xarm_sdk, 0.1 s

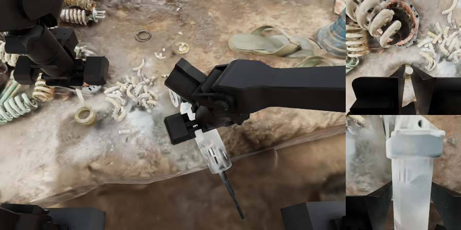R 251 -16 30, 24 7 -97, 32 -95 2, 54. L 330 284 99, 15 -3 -99, -5 -100 2, 6. Camera 5 61 539, 48 -1 -88, -2 -100 0
right.set_servo_cartesian([251.3, -15.8, 29.6, 179.0, -14.6, 18.9])
right.set_gripper_position(536)
left.set_servo_cartesian([330.1, 283.5, 99.1, 179.0, -8.6, -2.7])
left.set_gripper_position(59)

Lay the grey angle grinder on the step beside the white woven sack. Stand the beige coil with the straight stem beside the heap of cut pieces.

right.set_servo_cartesian([249.8, -16.7, 25.6, 178.9, -14.2, 19.0])
right.set_gripper_position(846)
left.set_servo_cartesian([329.8, 283.6, 97.0, 179.0, -8.5, -2.7])
left.set_gripper_position(327)
